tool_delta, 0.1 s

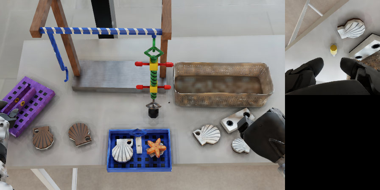R 263 652 322, 38 81 44, -76 1 65, 28, tips -20 81 124, -19 116 116, -53 60 56. L -343 665 401, 36 76 54, -85 2 53, 25, tips 2 66 127, 2 98 131, 42 40 58. Camera 702, -2 83 55, 100 2 0

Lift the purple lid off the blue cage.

R500500500500500500506t500500500i500499500m500500500 L504504503499500501475
